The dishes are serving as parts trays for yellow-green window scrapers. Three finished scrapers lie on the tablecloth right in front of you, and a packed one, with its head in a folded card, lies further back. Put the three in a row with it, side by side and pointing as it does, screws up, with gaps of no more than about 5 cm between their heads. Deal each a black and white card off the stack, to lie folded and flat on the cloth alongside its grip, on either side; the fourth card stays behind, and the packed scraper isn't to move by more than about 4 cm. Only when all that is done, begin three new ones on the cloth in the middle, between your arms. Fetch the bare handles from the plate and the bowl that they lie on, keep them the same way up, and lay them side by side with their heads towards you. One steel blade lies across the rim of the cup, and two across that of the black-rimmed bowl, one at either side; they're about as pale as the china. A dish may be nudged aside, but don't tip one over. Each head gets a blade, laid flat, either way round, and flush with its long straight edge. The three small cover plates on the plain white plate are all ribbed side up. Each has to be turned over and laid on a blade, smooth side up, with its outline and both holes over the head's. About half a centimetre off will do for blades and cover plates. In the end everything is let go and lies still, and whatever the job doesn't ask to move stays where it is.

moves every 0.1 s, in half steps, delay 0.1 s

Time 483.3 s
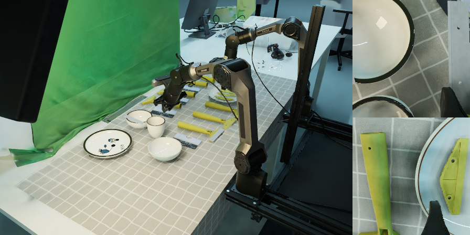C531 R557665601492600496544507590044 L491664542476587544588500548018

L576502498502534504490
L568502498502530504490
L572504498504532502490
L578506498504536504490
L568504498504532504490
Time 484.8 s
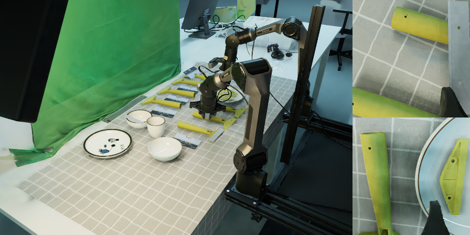C531 R557665601492600496544507590044 L536671538508586551597505476018

L572510494506534508490
L560508493506528506490
L556506493506526506490
L552506493506524506490
L550506495506524506490
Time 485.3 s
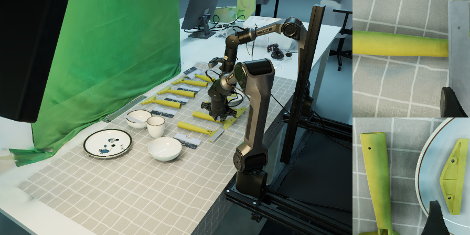C531 R557665601492600496544507590044 L547673537515585551591509459018

L544506493504522504490
L536504493504516504490
L530502495504512504490
L524502495504510504490
L520502496504510502490
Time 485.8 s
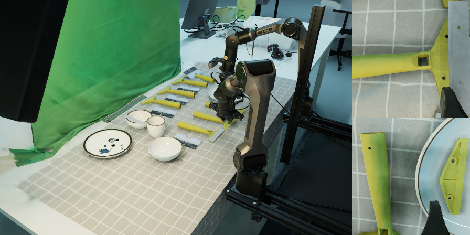C531 R557665601492600496544507590044 L554674536520584551584513447018

L520502494502510502490
L520502494502508502490
L520502494502508502490
L514502494
L508500496
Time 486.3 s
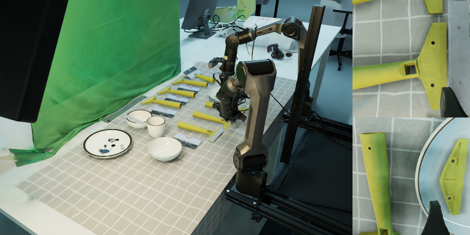C531 R557665601492600496544507590044 L557675536522584550580514442018

L504500496
L504500496
L504500496
L504500496
L502500494
L502500494
L502500496
